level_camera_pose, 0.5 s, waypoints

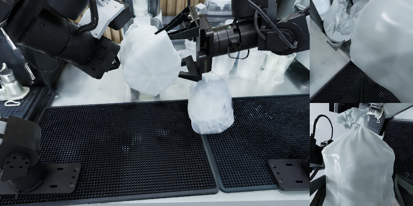R 21 200 390, -98 20 -9, 17 95 26, 96. L -83 214 378, 41 66 63, 78 10 -62, 0. Camera 427, 0 65 76, 100 0 0
R505550347402520491517595526096 L479554344541566563578510438000

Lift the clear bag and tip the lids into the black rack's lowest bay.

R507554345403517516523580555095 L483555347556556561560523424000
